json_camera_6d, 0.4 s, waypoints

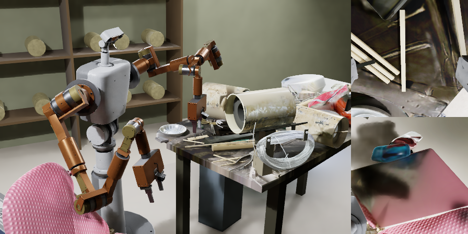R -74 291 1507, 23 94 25, -35 32 -88, 84. L 105 52 1918, 0 94 35, -36 32 -87, 64. Camera 789, 0 -94 -34
{"right": {"position": [-0.074, 0.291, 1.507], "rotation": [0.909, -0.120, -0.400, -0.347, 0.317, -0.883], "gripper": 0.084}, "left": {"position": [0.105, 0.052, 1.918], "rotation": [0.932, 0.121, -0.341, -0.361, 0.324, -0.874], "gripper": 0.064}}

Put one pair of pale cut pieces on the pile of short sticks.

{"right": {"position": [-0.074, 0.291, 1.507], "rotation": [0.909, -0.118, -0.399, -0.346, 0.316, -0.883], "gripper": 0.084}, "left": {"position": [0.102, 0.114, 1.950], "rotation": [0.925, 0.127, -0.358, -0.380, 0.321, -0.867], "gripper": 0.019}}
